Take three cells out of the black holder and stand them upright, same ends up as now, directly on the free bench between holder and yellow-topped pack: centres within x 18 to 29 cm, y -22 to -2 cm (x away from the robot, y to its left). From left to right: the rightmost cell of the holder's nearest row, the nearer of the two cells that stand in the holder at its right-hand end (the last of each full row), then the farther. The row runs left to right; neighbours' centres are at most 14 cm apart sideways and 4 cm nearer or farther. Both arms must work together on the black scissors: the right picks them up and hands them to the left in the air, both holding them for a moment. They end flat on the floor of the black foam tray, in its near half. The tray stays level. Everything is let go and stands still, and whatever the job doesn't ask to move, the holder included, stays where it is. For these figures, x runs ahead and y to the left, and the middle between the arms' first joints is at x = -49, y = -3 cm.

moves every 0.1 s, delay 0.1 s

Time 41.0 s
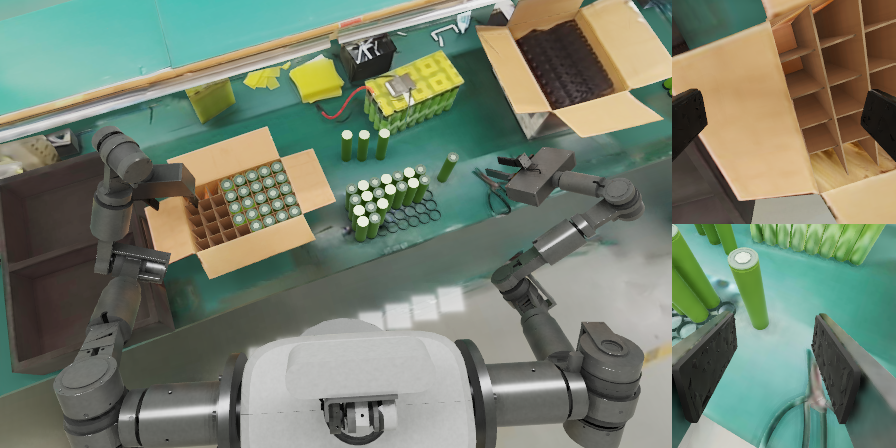C570 R608767385447565554572501569044e604763305 L393756355504600501600496505094e369737313

R532505473501506497500e511509485
R512503489e504503494
R502500498
hold
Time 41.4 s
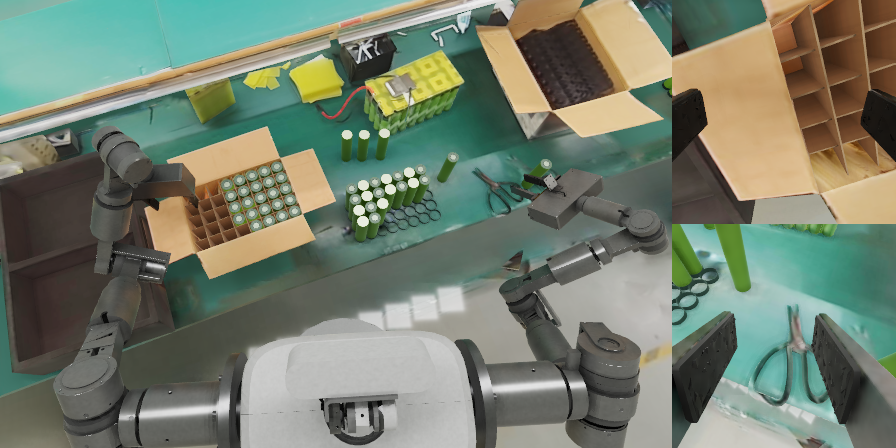C570 R620768376453565559577497564044e609767299 L393756355504600501600496505094e369737313

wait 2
R503508503e499501498
R509528511499500500500e497503495
R513552517497500500500e495505492
R512566515495500500500e494506491
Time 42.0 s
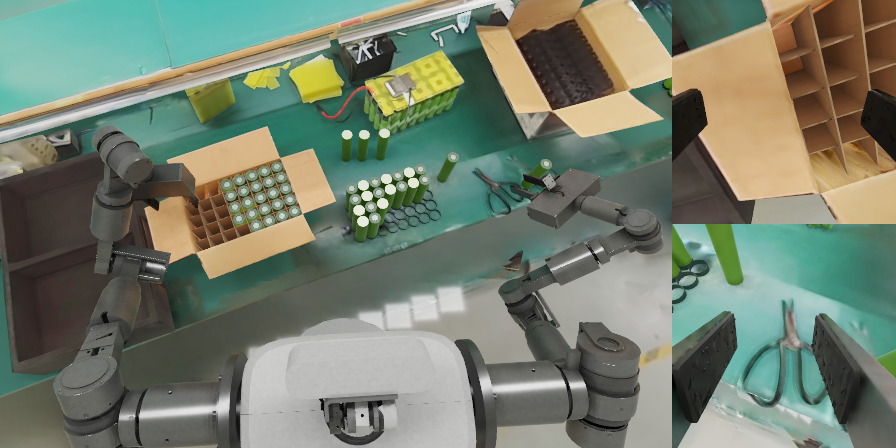C570 R622773378453566559577497564044e608768298 L393756355504600501600496505094e369737313

R508565509495499499500e494505491
R504546504497499499500e496504494
R501519501e498502497
R500503500
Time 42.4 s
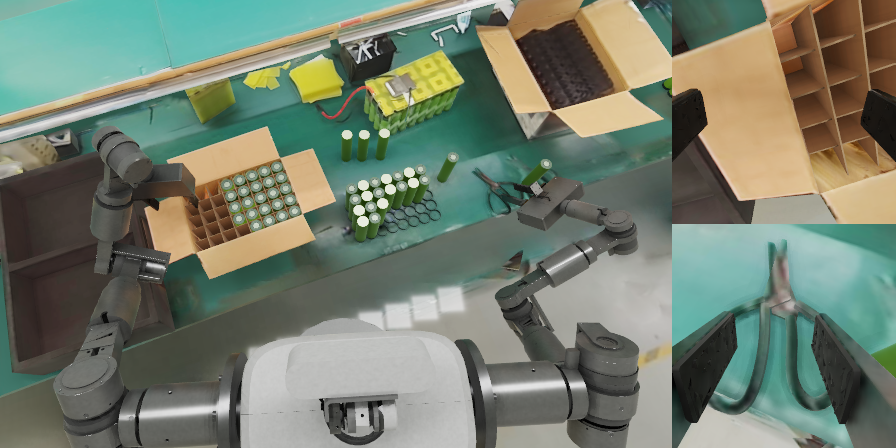C570 R626798383453570554576500565044e606770295 L393756355504600501600496505094e369737313

hold
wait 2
R500503500
R500506500
R500506500
